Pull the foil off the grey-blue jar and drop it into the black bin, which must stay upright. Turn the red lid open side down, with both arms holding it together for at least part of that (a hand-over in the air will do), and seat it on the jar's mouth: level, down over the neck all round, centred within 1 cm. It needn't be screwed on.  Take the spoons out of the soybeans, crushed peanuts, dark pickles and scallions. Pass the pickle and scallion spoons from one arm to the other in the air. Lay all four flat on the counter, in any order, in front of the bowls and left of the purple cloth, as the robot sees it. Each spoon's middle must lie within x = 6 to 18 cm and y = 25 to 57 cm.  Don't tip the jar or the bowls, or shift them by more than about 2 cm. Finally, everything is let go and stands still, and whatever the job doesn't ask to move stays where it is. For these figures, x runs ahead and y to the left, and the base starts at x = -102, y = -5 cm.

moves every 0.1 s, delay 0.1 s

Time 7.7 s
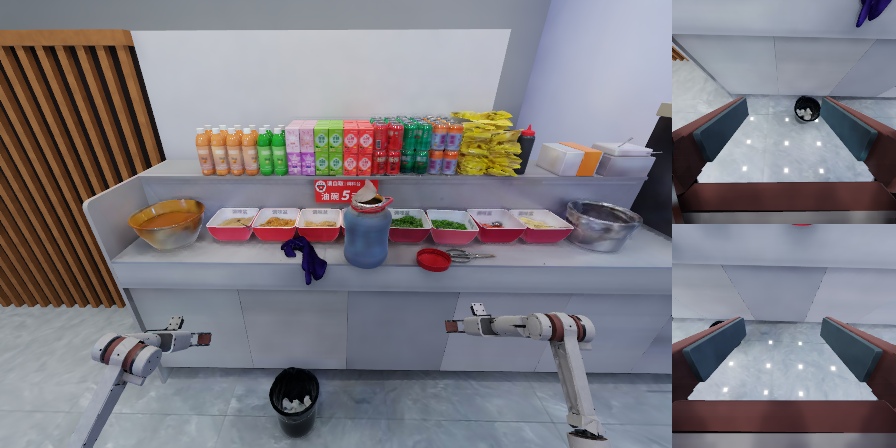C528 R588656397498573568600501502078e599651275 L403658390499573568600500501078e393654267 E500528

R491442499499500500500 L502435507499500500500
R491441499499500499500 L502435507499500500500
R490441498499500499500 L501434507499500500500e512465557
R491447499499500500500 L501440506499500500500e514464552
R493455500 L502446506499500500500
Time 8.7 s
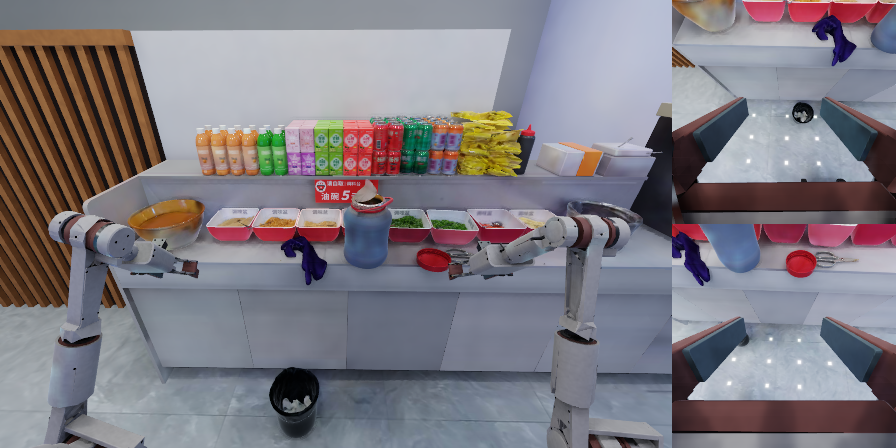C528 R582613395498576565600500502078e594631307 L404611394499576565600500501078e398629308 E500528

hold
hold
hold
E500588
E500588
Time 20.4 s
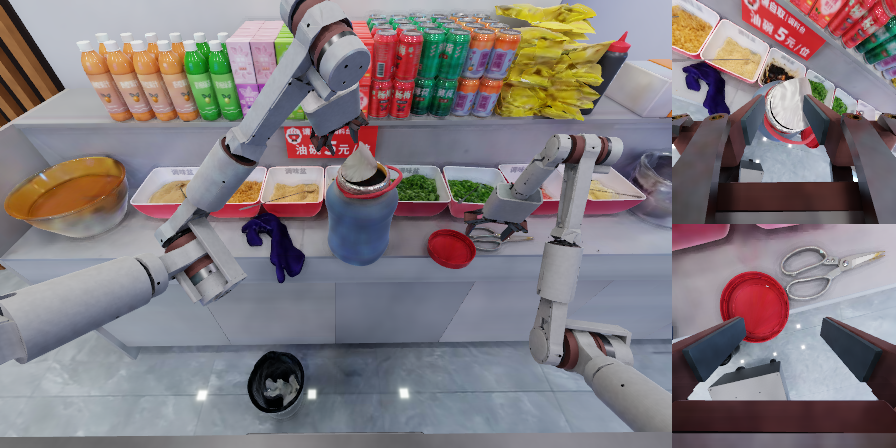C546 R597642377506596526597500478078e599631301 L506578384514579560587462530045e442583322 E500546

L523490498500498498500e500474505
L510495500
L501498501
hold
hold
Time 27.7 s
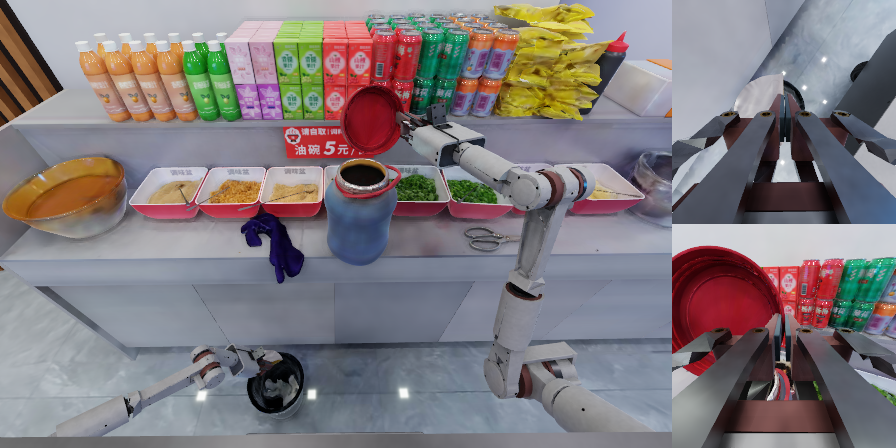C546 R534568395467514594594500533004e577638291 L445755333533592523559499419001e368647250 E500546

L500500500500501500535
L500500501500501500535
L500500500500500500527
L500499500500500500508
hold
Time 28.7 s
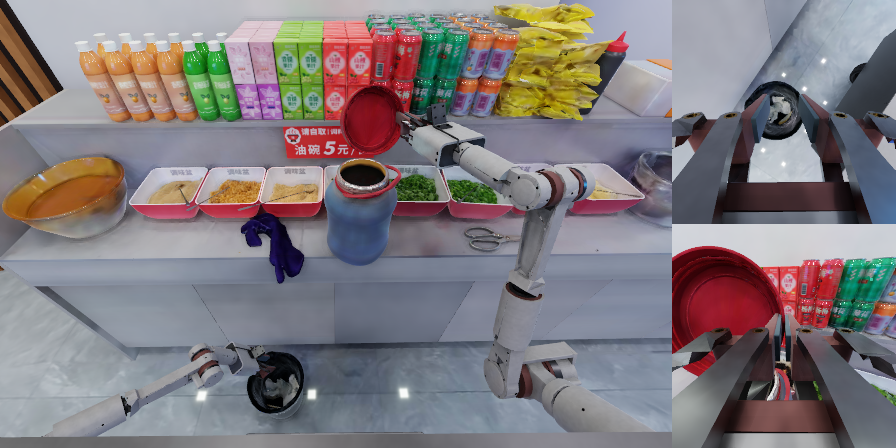C546 R534568395467514594594500533004e577638291 L446752334534591523558499418034e365646251 E500546

L500446509501505498500
L500438511502505497500
L499433512502506498500
L499431512502506498500
L499431512502506498500
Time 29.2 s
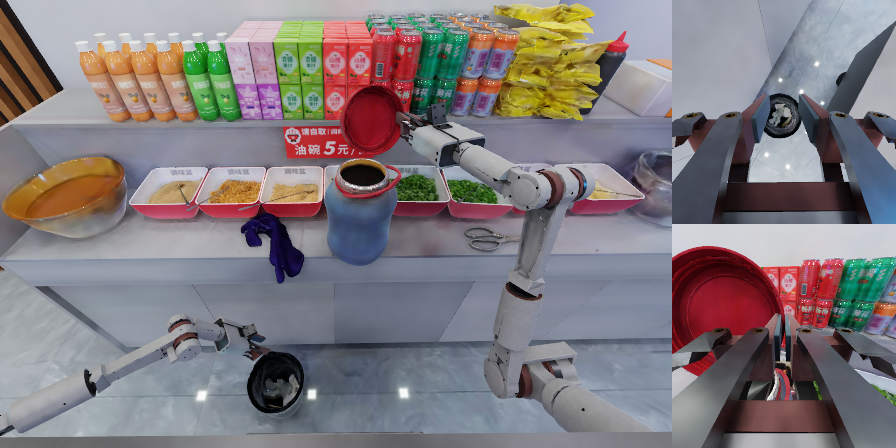C546 R534568395467514594594500533004e577638291 L446722338539589521550499413034e353637258 E500546

L500430512502506497500
L500430513502506497500
L501430513502505496500
L503430514502504495500
L505431515502503494500
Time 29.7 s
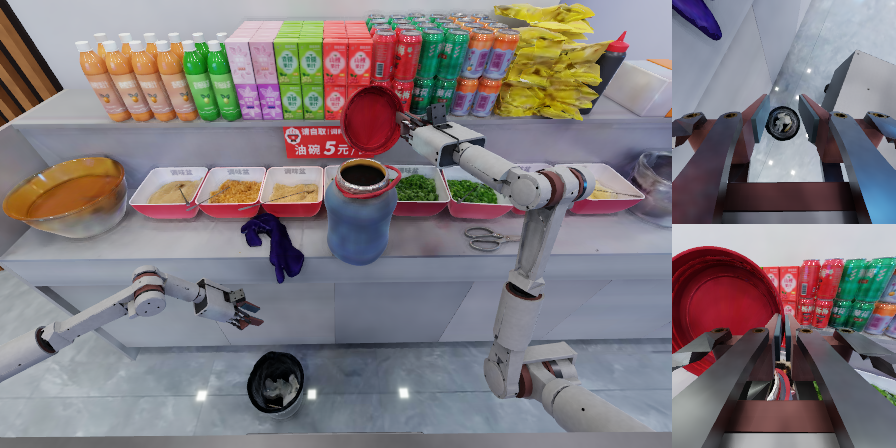C546 R534568395467514594594500533004e577638291 L447685344547586519541498409034e344625269 E500546

L507430515502503492500
L509433515502502491500
L510434516502501490500
L513436515501500488500
L514437516501499487500
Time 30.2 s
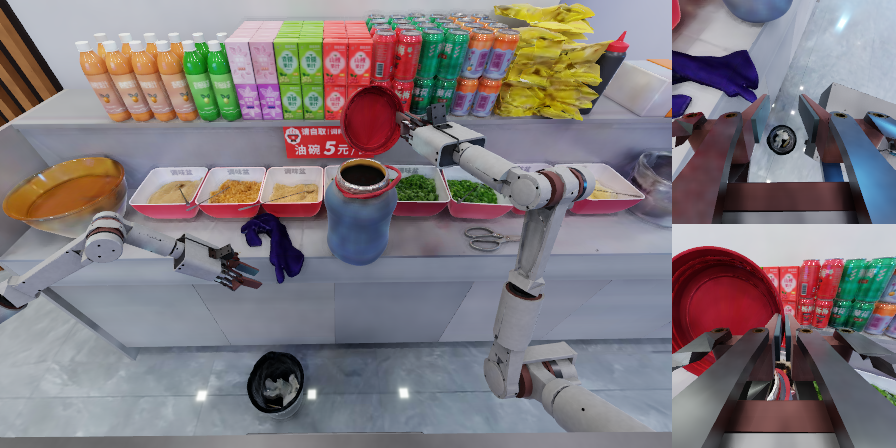C546 R534568395467514594594500533004e577638291 L452650351562576519537493407034e340614279 E500546

L516438516501499486500e500487513
L518440516501498486500e502490512
L519440516500497484500
L521441516500497483500
L521442516500497483500
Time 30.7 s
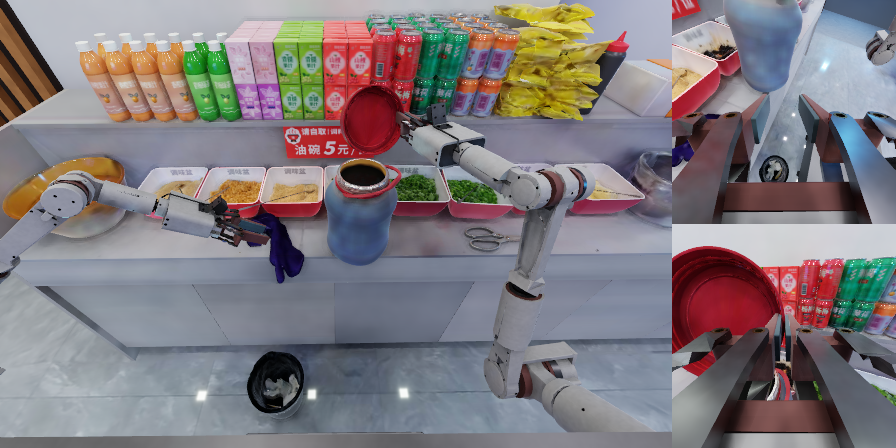C546 R534568395467514594594500533004e577638291 L461617359580556522536484408034e342611285 E500546

L522440516500497482500
L522441516500497482500
L522441516500497482500
L527445519500497482519
L532450522500497481519
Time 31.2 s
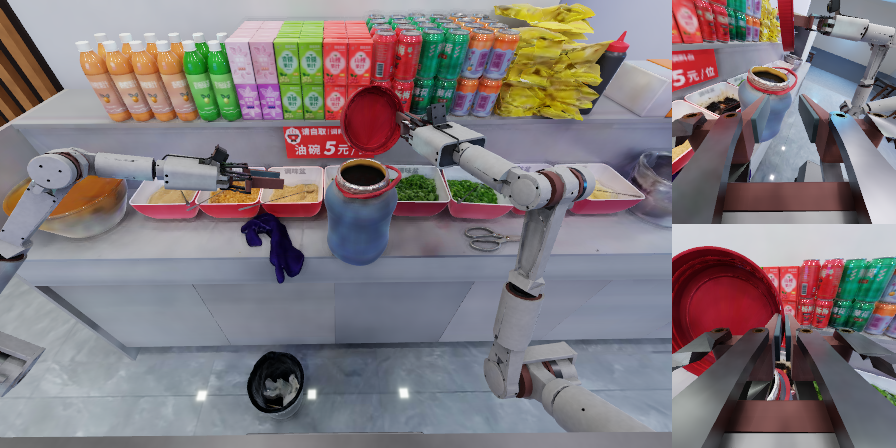C546 R534568395467514594594500533004e577638291 L473586369592527528535472410037e352615291 E500546

L536463524499497483513
L537473525499498485500
L529482518500499489500
L520488512500499493500
L509494506500500497500
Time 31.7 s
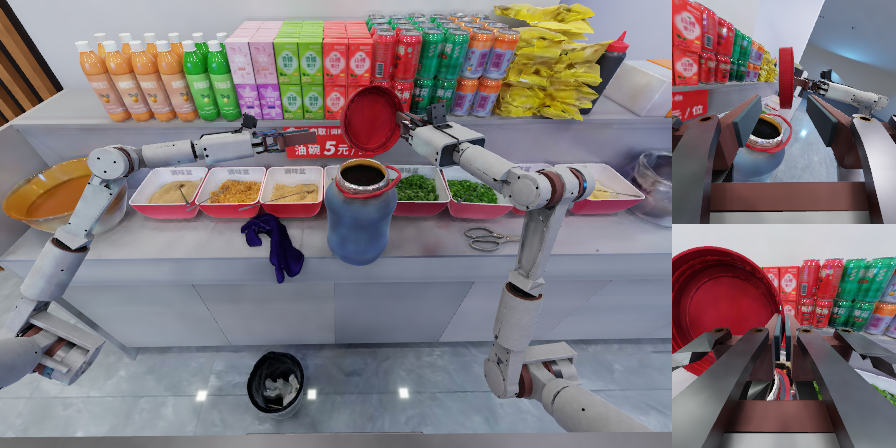C546 R534568395467514594594500533004e577638291 L489570380595502532530463412052e370621298 E500546

L503498501
hold
hold
hold
L508499501500500500491
L517498503500499500491
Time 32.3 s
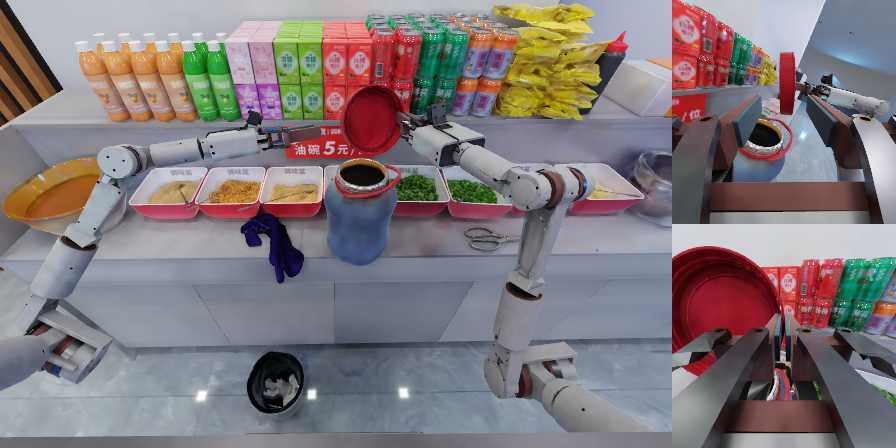C546 R534568395467514594594500533004e577638291 L491569382595500532530463412052e373622299 E500546

L522497503500500500493
L523497503
L518497504
L514498503
L511499503
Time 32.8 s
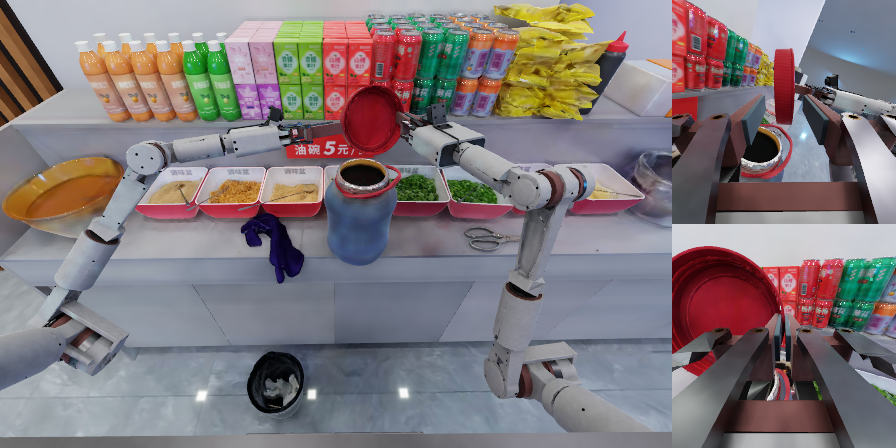C546 R534568395467514594594500533004e577638291 L501568384595500532530463412044e379621303 E500546

L511499502
L506500501500500500470
L502500500500500500470
L500499500500500500480
L500499500500500500490
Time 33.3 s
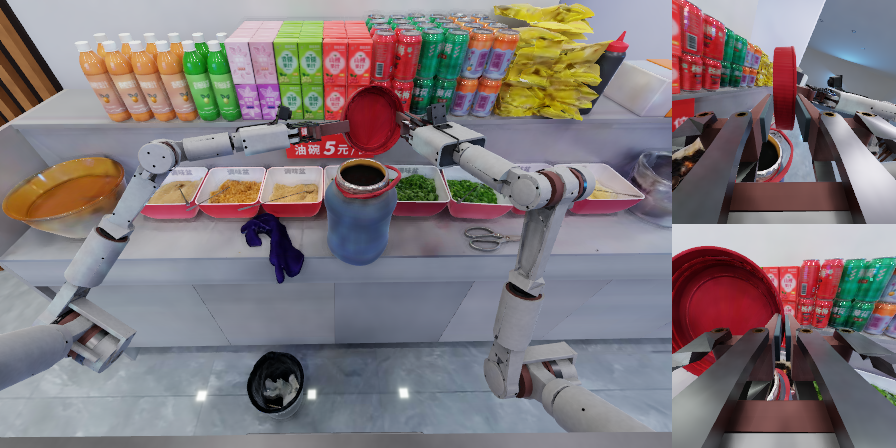C546 R534568395467514594594500533004e577638291 L504568385595500533530463412025e382621305 E500546

L500500500500500500490
L500500500500500500490
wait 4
R500500500501499500525
R500499500501499500525
R501499500500500500520
hold
hold
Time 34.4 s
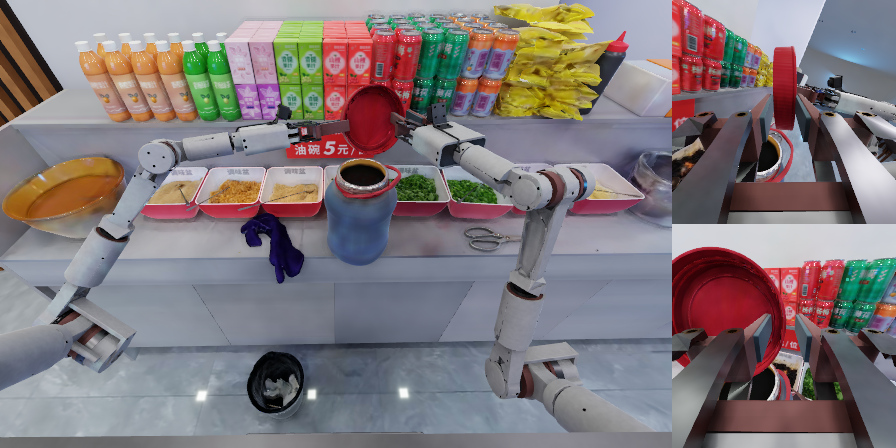C546 R533568395466513593594500534027e577638291 L504568385595500533530464412025e382621305 E500546

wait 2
R502497494
R503495489
R505492484
R506491481
R505492484
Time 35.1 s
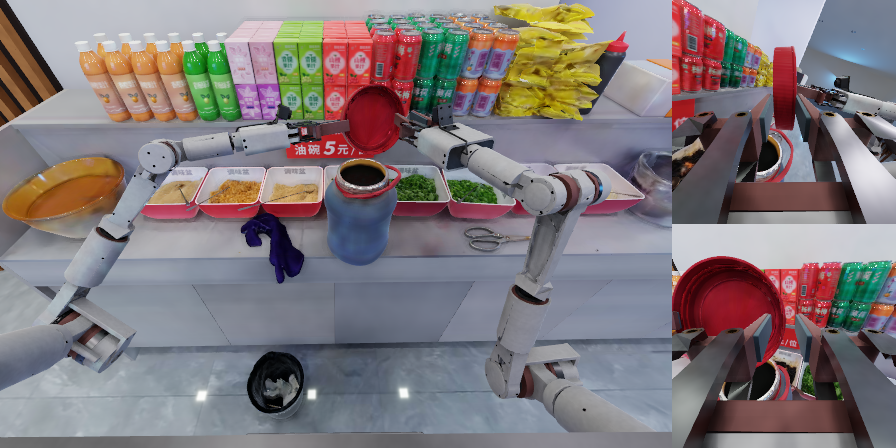C546 R535566390467514593594500534027e578638291 L504568385595500533530464412025e382621305 E500546

R504494489
R507497492500500500527e509499503 L500501500505500502490
R511500493500500500527e512501501 L500501501510500504490
R518502491500500500517 L499503502517501506490
R522502488 L498504502522502508490
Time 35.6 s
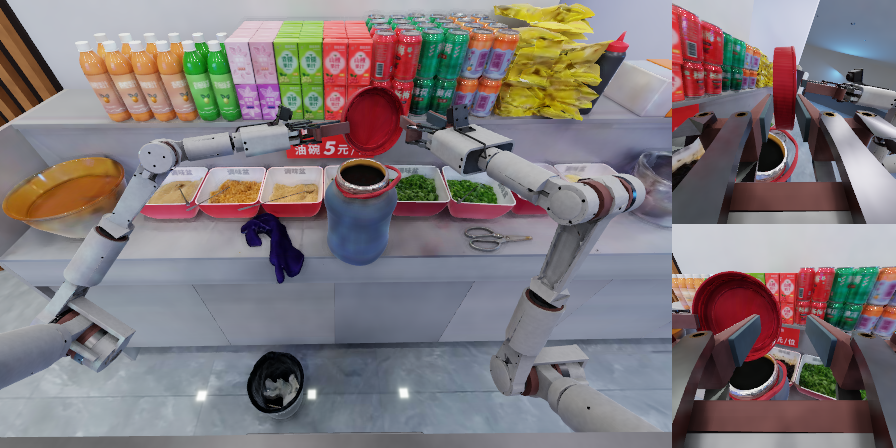C546 R539564384466513593594500534052e581638291 L504569385595500532531475408025e381620305 E500546

R522511486498495499500 L498505503528502511490
R521520484496489498500 L498505503533502513490
R518525488495486497500 L497506503534503513490
R513529490495484496500 L497507504536503514490
R509528492495484497500 L498510504535502514490
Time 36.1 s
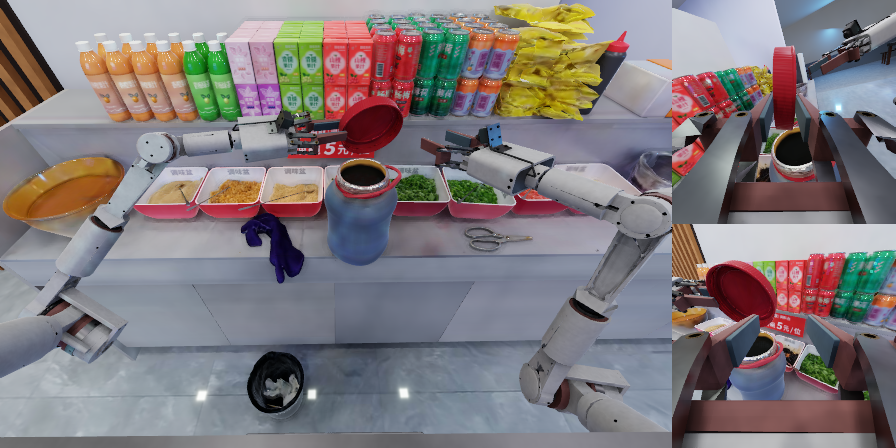C546 R548571377453518586588500548053e593641288 L503571386596504529527531409025e378616307 E500546

R509527492494484497500 L499513502534502513490
R508522493495487498500 L499518501533503513490
R507518495496490498500 L499522500532502513490
R504513496497493498500 L500524500532502512490e501510492
R503508498498496499500 L500525499531503512490e502511492
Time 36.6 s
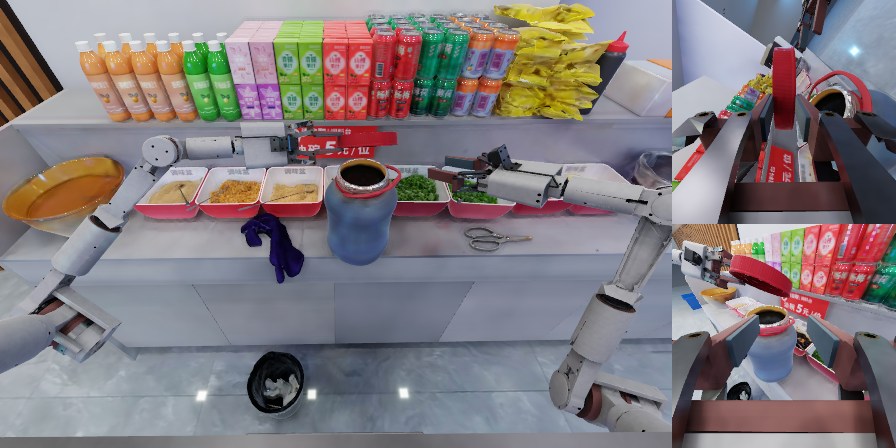C546 R551585373432528568571500571053e606642285 L503580387595512530504589454025e376615307 E500546

R501504499e509500497 L500521500525502510490
Re507500498 L500517500521501508490
L500512500515501506490
L500508499509501504490
L500503500505500502490
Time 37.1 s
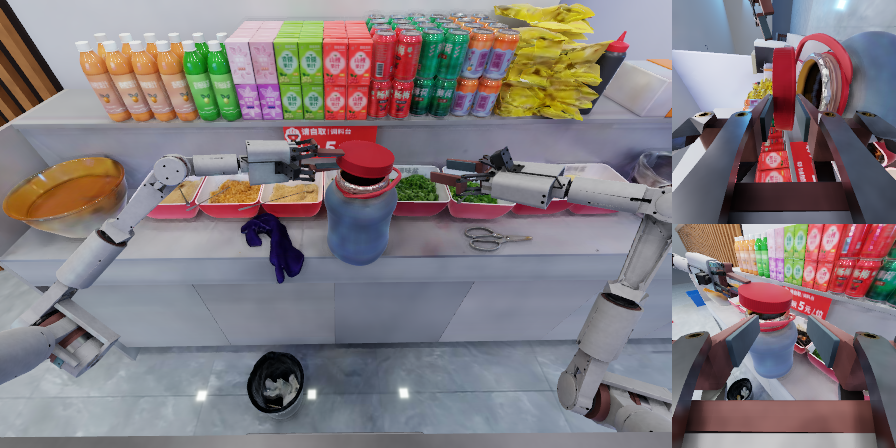C546 R553586373431529566569500572053e609642284 L503590387594515532487599492025e376619303 E500546

hold
hold
hold
L502505500
L503511500500501499490
L502512500
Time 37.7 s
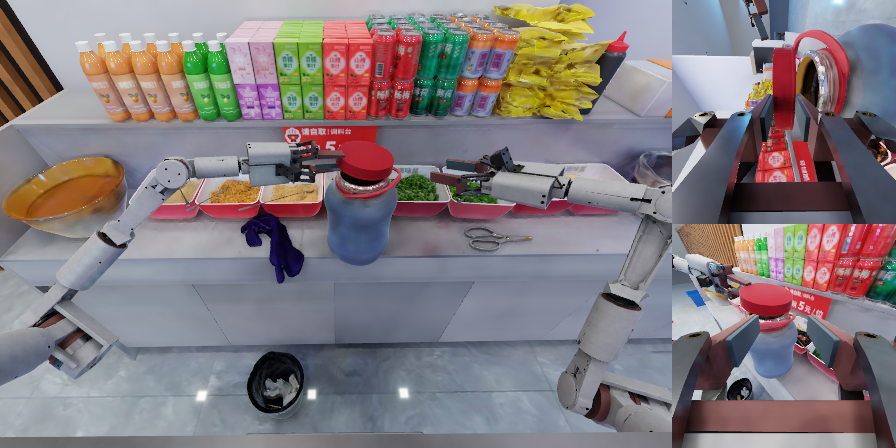C546 R553586373431529566569500572053e609642284 L503591387593515532486599495025e375620303 E500546

L500510500
L500507500
L500506500
L498502500498500505516
L497499499496500511516
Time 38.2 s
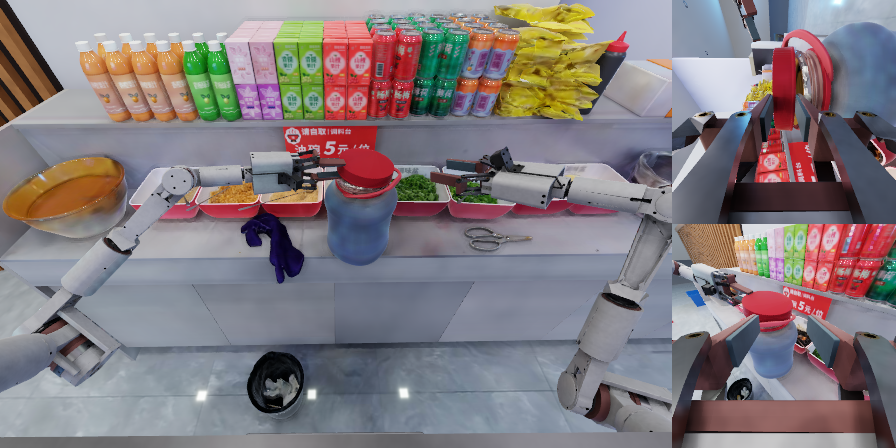C546 R553586373431529566569500572053e609642284 L504596387594515532486599496025e376622301 E500546

L497496499495500518513
L497495500494500523500
L500494502494500524500
L503495503494500524500
L503497502495500519500
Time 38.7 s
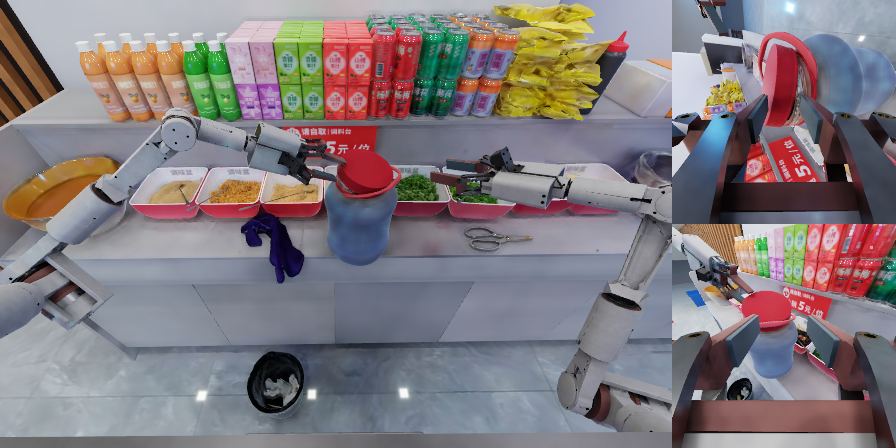C546 R553586373431529566569500572053e609642284 L502597387581553527450585482038e376599317 E500546

L503497501496500514500e525471517
L501504500498500507500e518495506
L501509499
L495511499
L493508498
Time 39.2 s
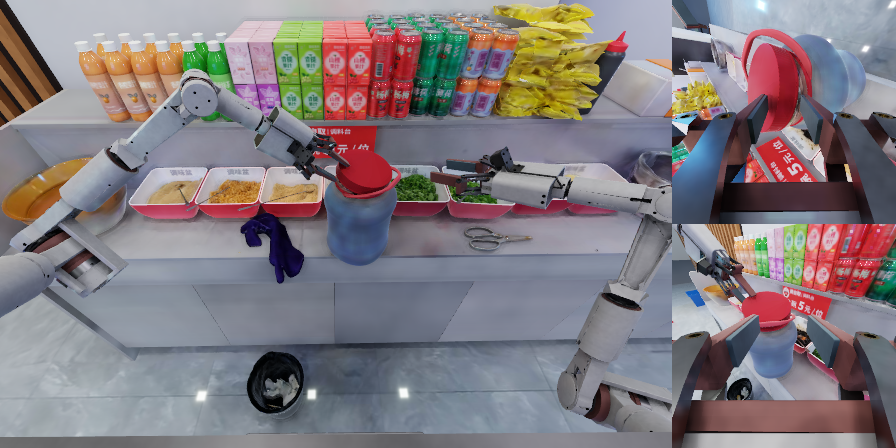C546 R553586373431529566569500572053e609642284 L502599387570567524437574477039e384589324 E500546

L492506498
L492506497e499511495
L490502497e497513494
L489500496501500498500
L482490494502500495500
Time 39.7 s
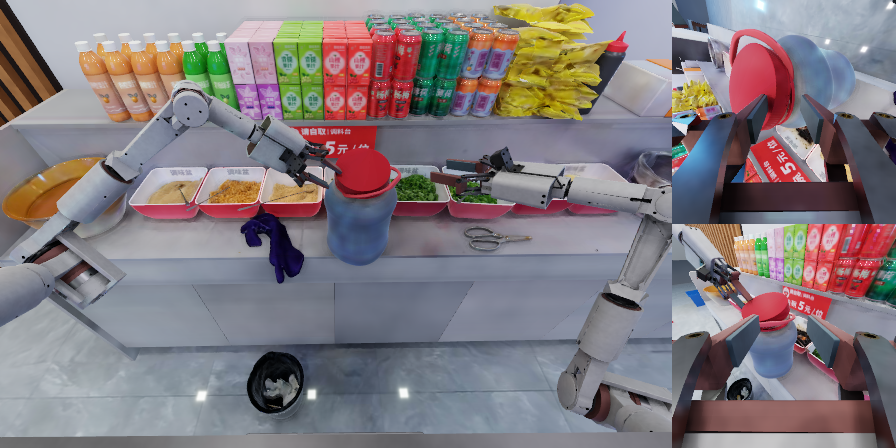C546 R553586373431529566569500572053e609642284 L498601385570567524437575477039e381594321 E500546

L473482492502500492500
L476485494502500493500
L481489496502500495500
L491494498
L497498500
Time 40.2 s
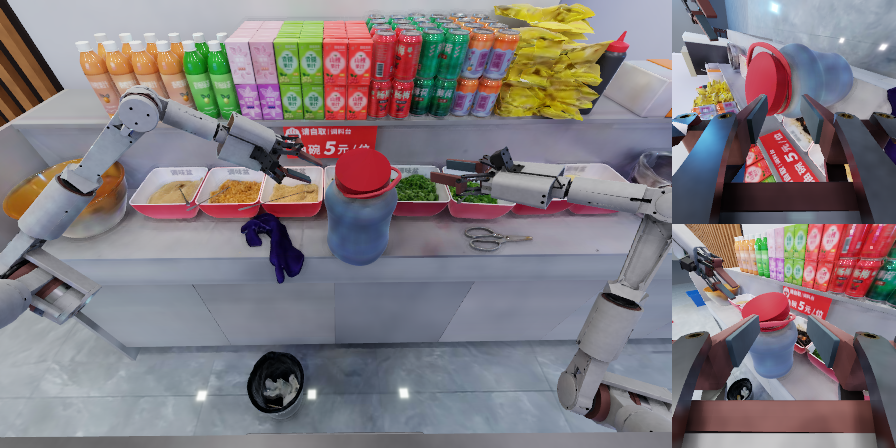C546 R553586373431529566569500572053e609642284 L488594382577558526445581481039e371598315 E500546

hold
hold
L500489500499500503461
L499478500498499506461
L502468502499499507473
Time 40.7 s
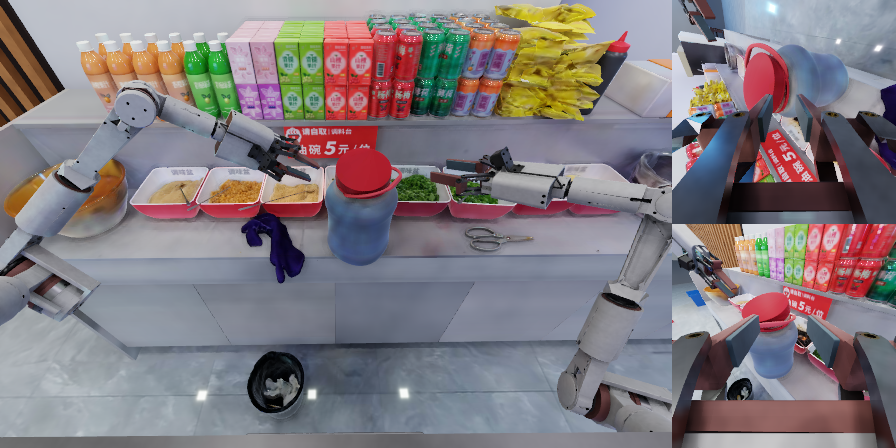C546 R553586373431529566569500572053e609642284 L487594381576560525443580480027e371597316 E500546

L504466503499500508492
L513477508499500505500
L522489514e535494512
L525497515e539504509
L526499514
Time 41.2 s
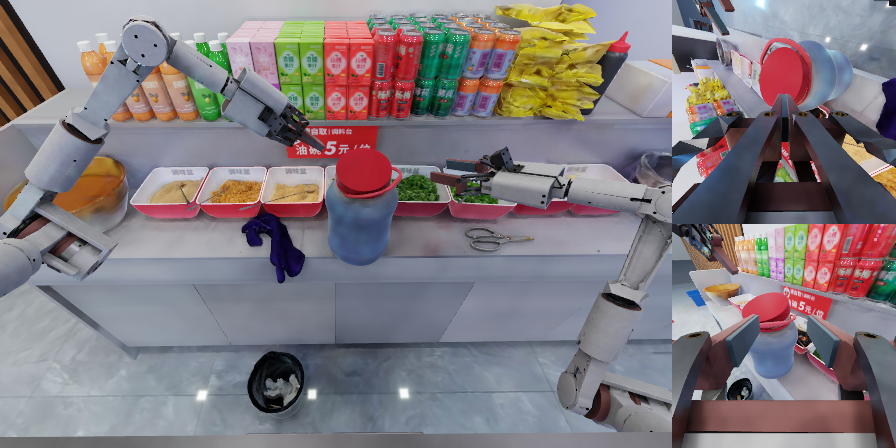C546 R553586373431529566569500572053e609642284 L494581386570567525437574477000e383582325 E500546

L527500513
L526500515
L525499515e535499504
L525499514e538500503
L527499513
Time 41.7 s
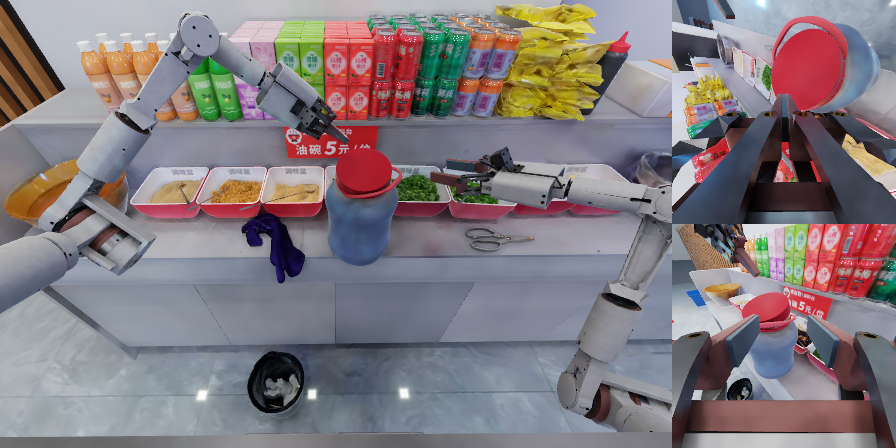C546 R553586373431529566569500572053e609642284 L507581395570567525437574477000e398581328 E500546

L526500515
L519504511
L513507506e519504499
L506511503e513510497
L503513500
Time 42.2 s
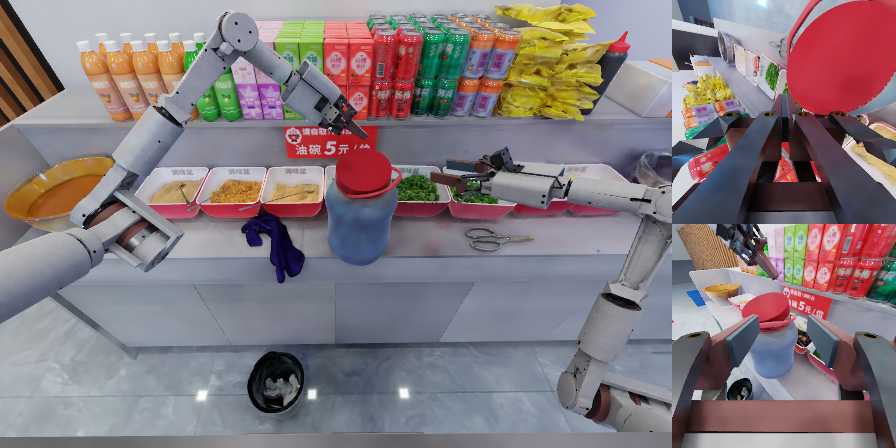C546 R553586373431529566569500572053e609642284 L516582401570567525437574478000e410579329 E500546

L500514500
L499514500
L499514501
L500514502
L500512505
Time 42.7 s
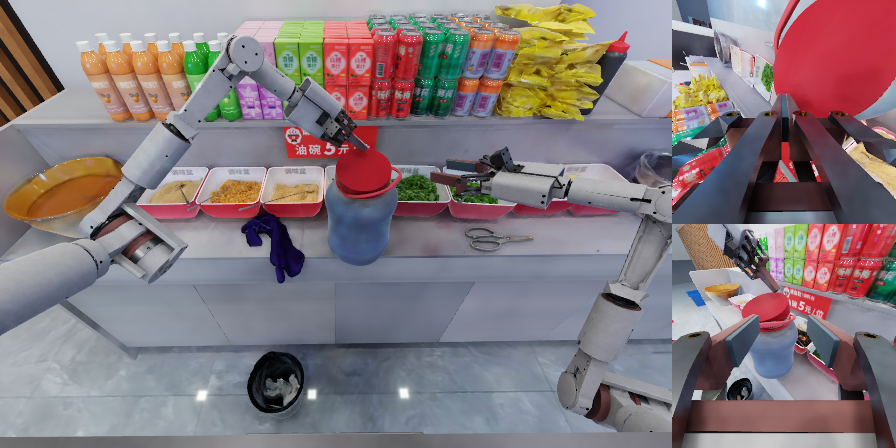C546 R553586373431529566569500572053e609642284 L516591401570567524437574477000e410584328 E500546

L499510508e506504498
L500508509e507502499
L501506509
L500504507
L499502507
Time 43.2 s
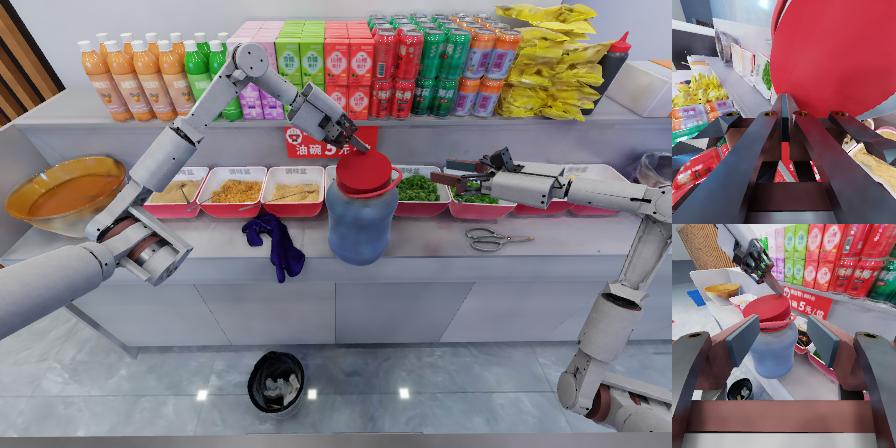C546 R553586373431529566569500572053e609642284 L518593404571566524438575478000e412586327 E500546

L498490504
L497478501
L486482491501500499540
L476491482502500498540
L471502478501500497532
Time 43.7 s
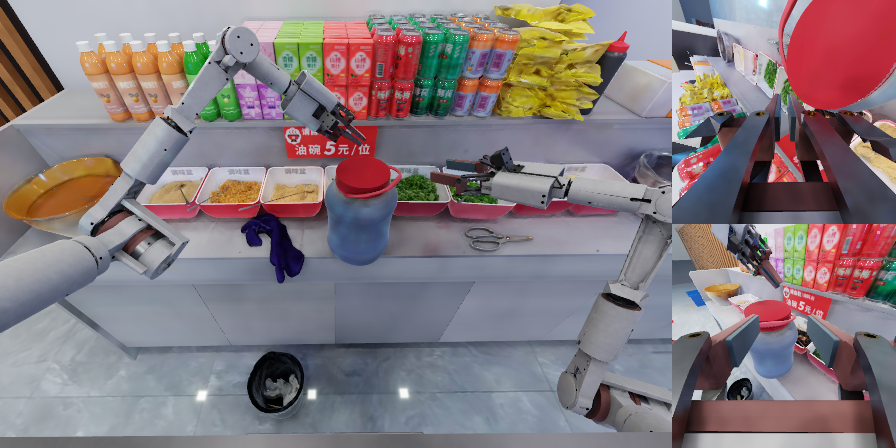C546 R553586373431529566569500572053e609642284 L513588403571566525438575479017e410585327 E500546

L469507477501500496513e475537487
L468510477501500497500e476537484
L468509475501500497500
L468509476501499496500
L468509476501499496500
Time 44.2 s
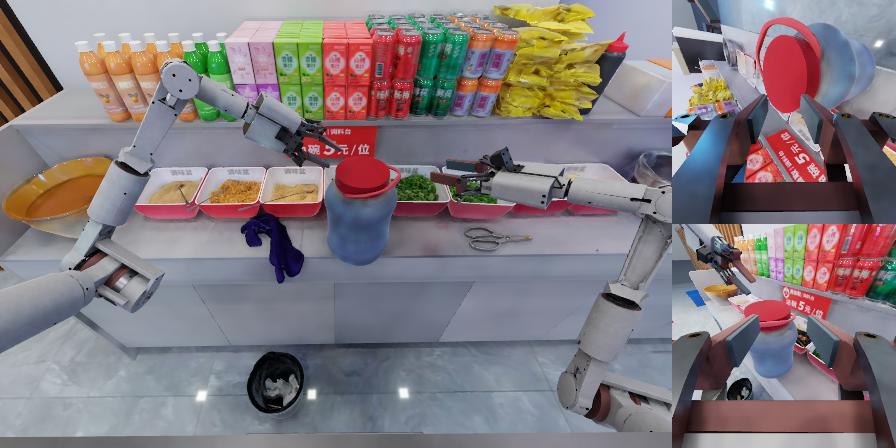C546 R553586373431529566569500572053e609642284 L497591390575561527442579481039e396601320 E500546

L474508480
L481506486500500498500
L491503494
L497501499
hold
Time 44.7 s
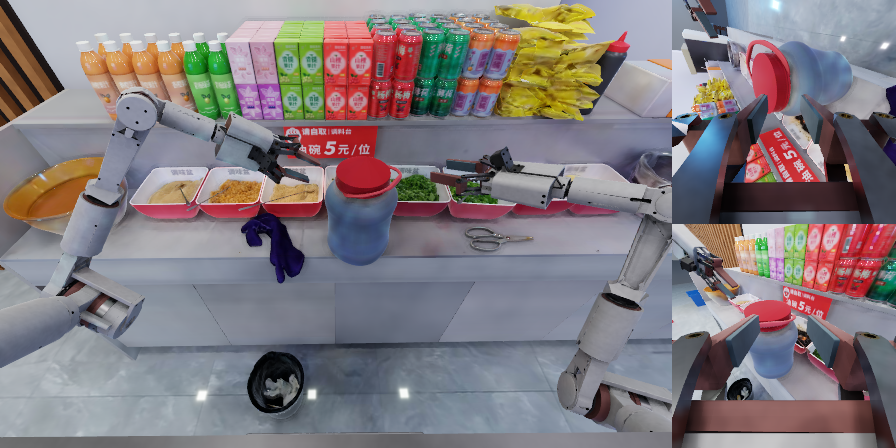C546 R553586373431529566569500572053e609641285 L487595382577558527446582480039e386611313 E500546

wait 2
R501500503498500502500 L493501502498495499500
R503502506495501504500 L486502505495491498500
R504503510491502505500 L475505508491485497500
R505504512489502507500 L466506511488479496500
R507505516486502509500 L458507514485474495500
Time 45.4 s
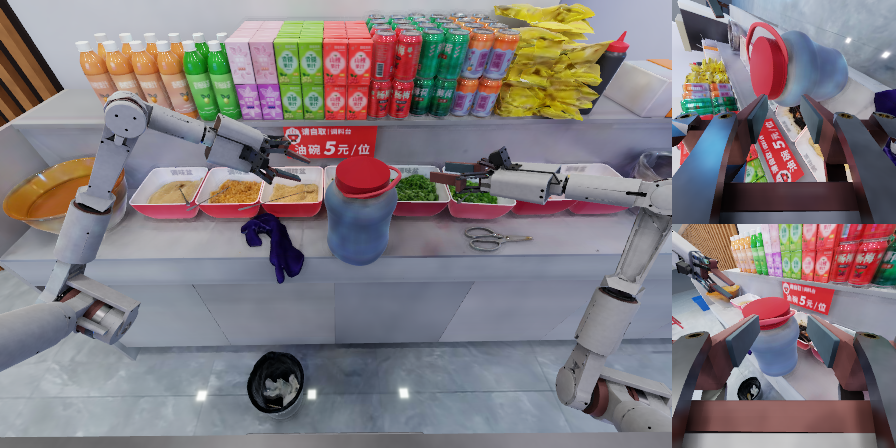C546 R554588375430532563569512571053e608640287 L480595385574558535454581463039e384613311 E500546

R508507519483503511500 L453508515484471494500
R509506522482504512500 L451509515484470493500
R509507523481504513500 L452509515483471493500
R509507525479504513500 L452511518483470494500
R509507524479503513500 L454513519483470494500
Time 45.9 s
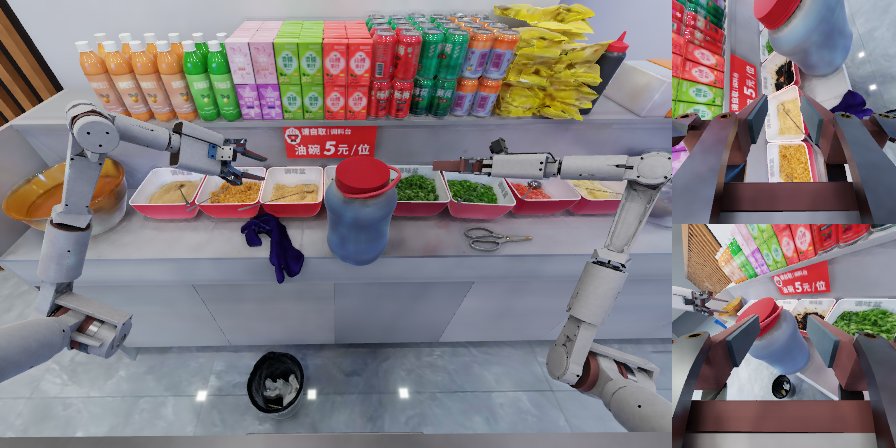C546 R558593386426538556567549555053e606635295 L454600393556564552496565424039e381618306 E500546

R509506523480503513500 L456517520483471493513
R510508524480504514500 L456521523484471493513
R505511523480504513500 L458525524484471494509
R500515521479504513500 L460527525484472494500
R494520520480504513500 L461530527484473494500
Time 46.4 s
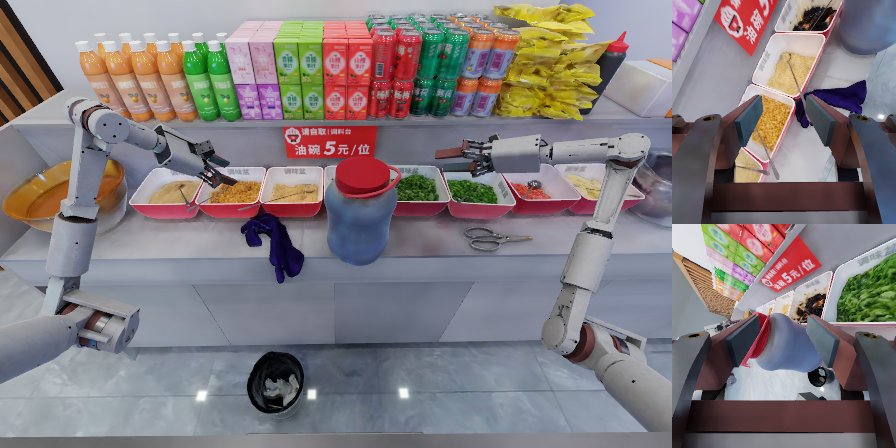C546 R562598399420539546554581524053e604627304 L429613404534576556549536421051e384618307 E500546

R489524518481503513500 L463533528484473494500
R486525514482503511500 L465534528485473494500
R484526512484503510500 L465536529484474494500e505481514
R485521510487502508500 L470531525486477495500e503478515
R488518508489502507500 L472525522489480496500
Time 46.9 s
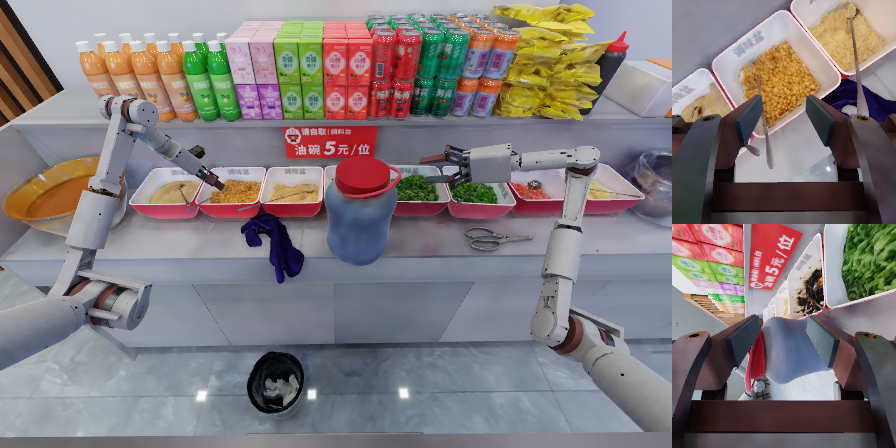C546 R555611407415537538536593491053e599625306 L409632419517588544586508450051e388612313 E500546

R492512506493501505500 L481518516492486497500
R494508504495500503500 L488511510494491498500
R497504502497500502500 L495504505497496499500
L498500501
hold
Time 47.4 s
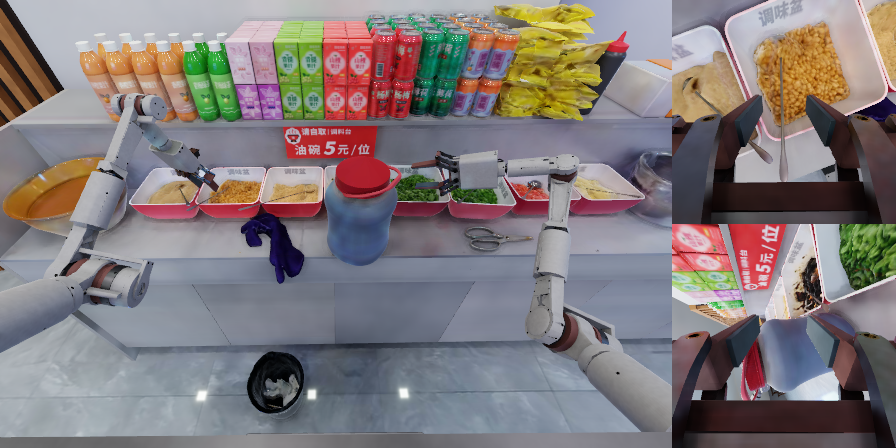C546 R552617410413535535530593481053e597625307 L401639425513592536594500467051e390604317 E500546

hold
hold
R498511500500499500474 L500505503500499500479
R497522501500498500474 L500509505501498500479
R496527501500498501482 L501512506500498500486
R495532501499497501500 L502514508
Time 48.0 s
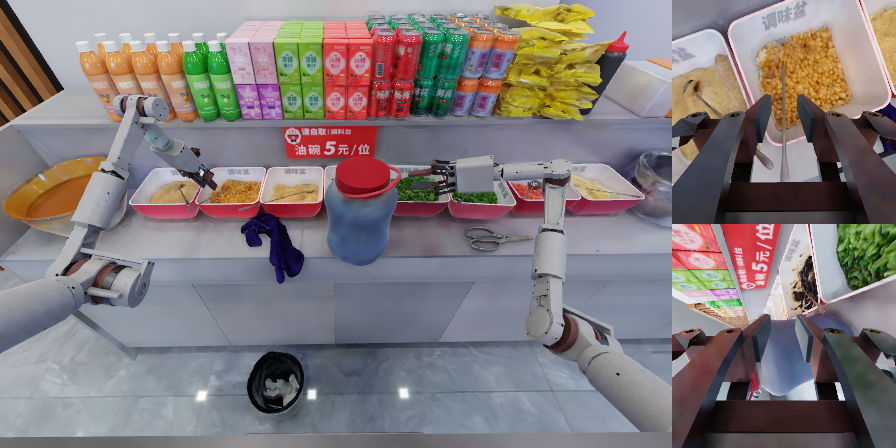C546 R551622410412534534530594481027e597625306 L401640427512592538595500468030e390604318 E500546

R495535501498497501500 L502513506
R496534502499497501500 L501509504
R492526503 L501508503
R488520504499499500500 L501508503
R485513505 L501508503
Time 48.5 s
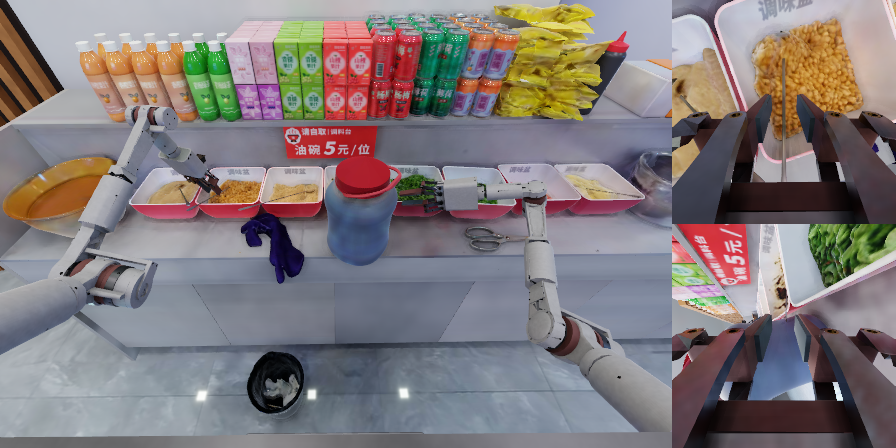C546 R548638412410534529529594481026e597626305 L402647429512592537595499470030e391604318 E500546

R483508505 L501508503
R483506504 L501507503
R484505504 L501507503
R491503503500499500474 L501504501500499500470
R497500501500499500474 L500501500500499500470
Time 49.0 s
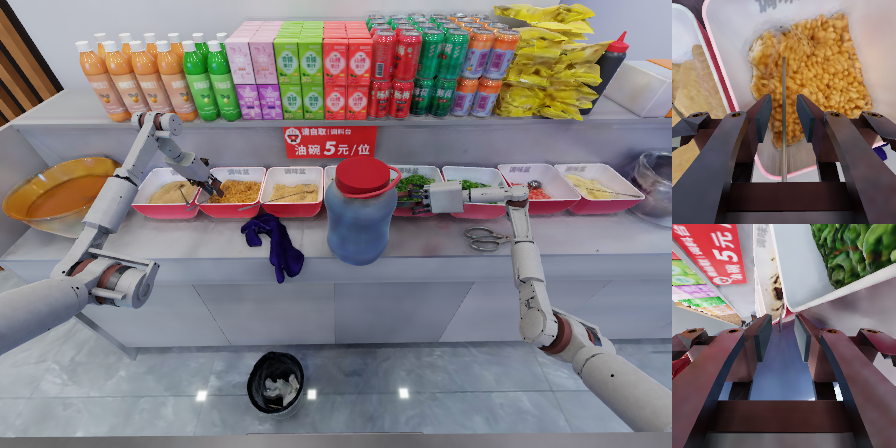C546 R540643414410533529529594481021e594626306 L402651431512592537595500470024e392604318 E500546

R500499500500500500485 L500500500500500500482
hold
hold
hold
R500493500 L500492500
R500487500 L500484500
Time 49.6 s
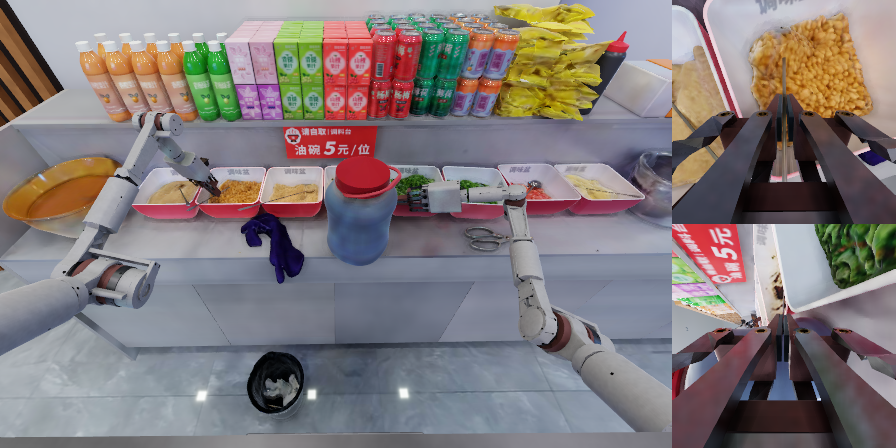C546 R539642414410534528529594481001e594625307 L402650431512592537595500470005e392605318 E500546

R502483499501500501499 L500477498503500499496
R504480498 L500473496505500498496
R509476496502500503499 L500471492506500498496
R513472494503500505499 L499466489508500497496
R513474495503501505499 L499466489509500497496
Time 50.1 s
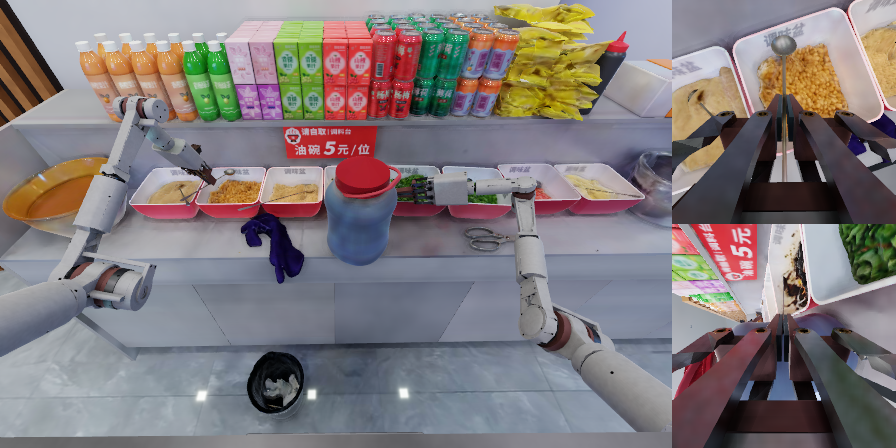C546 R541632412409530528526595484001e594625307 L402635429514588545595500469005e390606316 E500546

R512476495503501504499 L499468489509500497496
R509483495502500503499 L500476492506500498496
R507488497502500502499 L500484495504500499496
R504494499 L500492498
R501498500 L500498499
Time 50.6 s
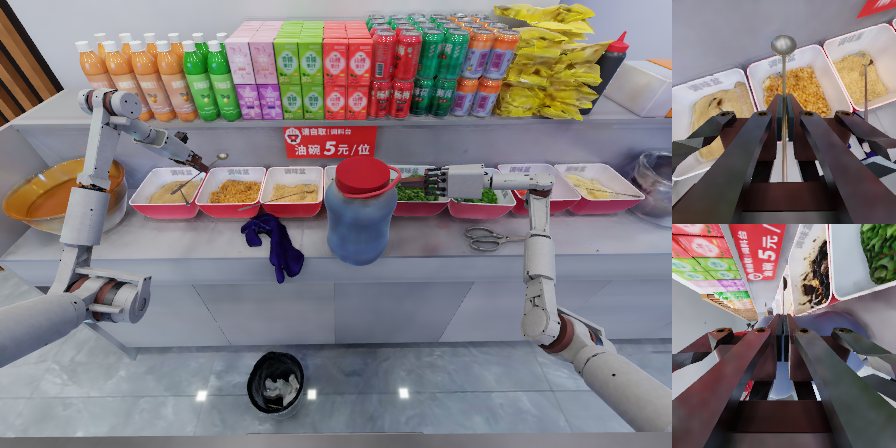C546 R546622410407523530521597488001e595625306 L403622425517582555595501469005e388612312 E500546

hold
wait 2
R501492499 L498501490501505500496
R501484497500499500499 L496503480503510501496
R502472495500497500499 L492506467505517501496
R503463494500497501499 L491507457506522502496
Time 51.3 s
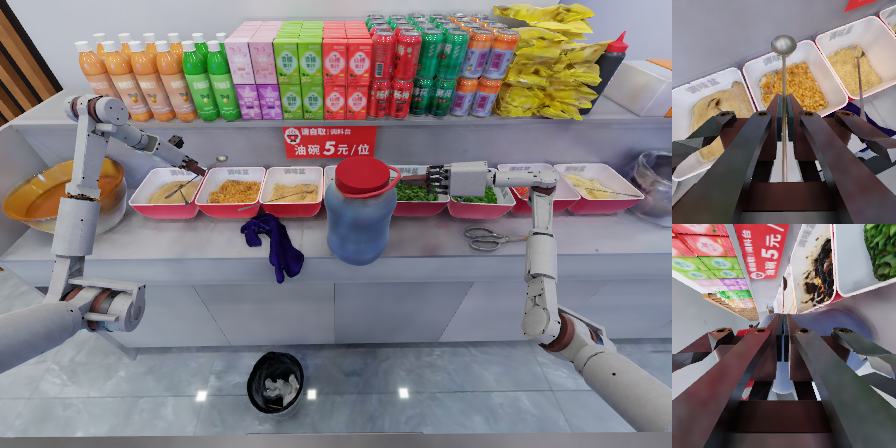C546 R546620409407523529520597487001e595625307 L402622421521581555593502463005e386615310 E500546

R503458494500497500499 L487508451507524502496
R503456493500496500499 L489509448508526502496
R499454491501496500499 L487510447508526502496
R494455489501496500499 L487511447508527502496
R483463484501494500499 L490524460506521502496
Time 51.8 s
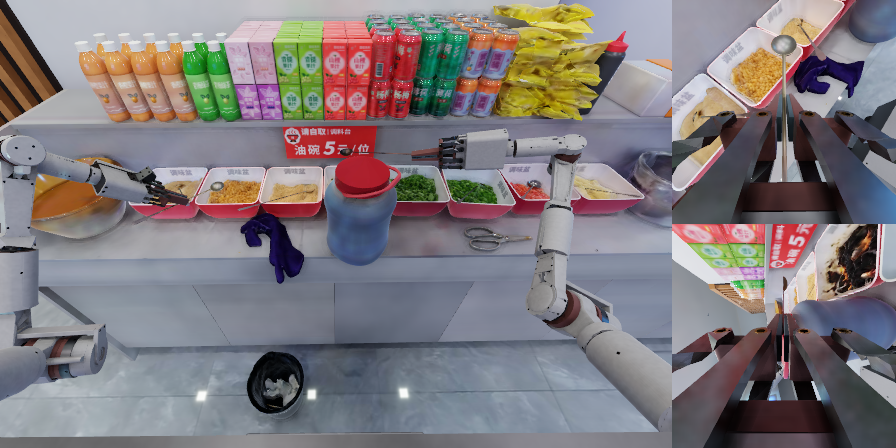C546 R548596405405523522520597488001e596616314 L399627391547574549560514421005e370628290 E500546

R474469480501493500499 L494537472504516502496
R466479478500493500499 L500545488502509501496
R463487478500493500499 L503547502
R460493477500493500499 L503543507
R460496477500493500499 L501537510
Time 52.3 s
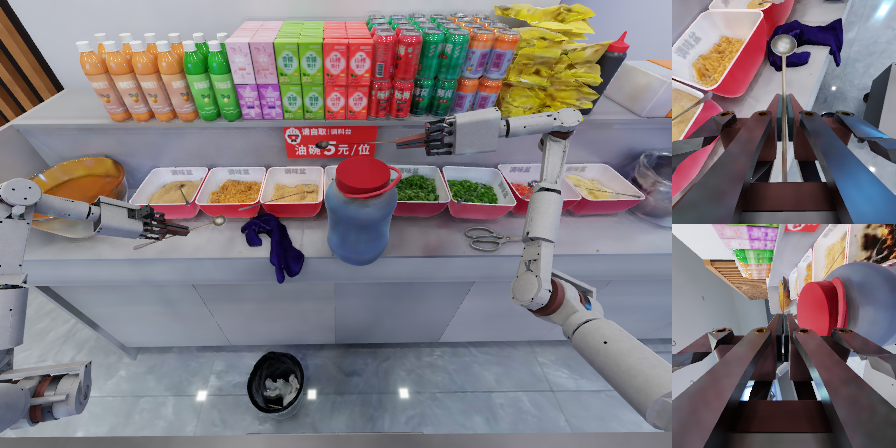C546 R533583394403523510522597491001e588612317 L397647383554572543542520412005e367635277 E500546

R459497477500493500499 L498529514
R459496477500493500499 L496524516
R465497479500494500499 L496517512
R469498482500495500499 L498513508
R477498487500496500499e494503496 L498511507
